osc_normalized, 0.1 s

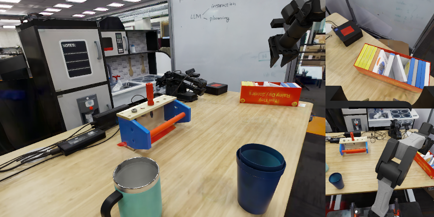R 362 -345 213, 45 -58 -67, -79 -61 0, 43. Camera 238 587 342, 61 -71 -36, -77 -64 -5

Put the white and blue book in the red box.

[-0.023, 0.052, 0.017, 0.007, 0.003, 0.045, -0.30]
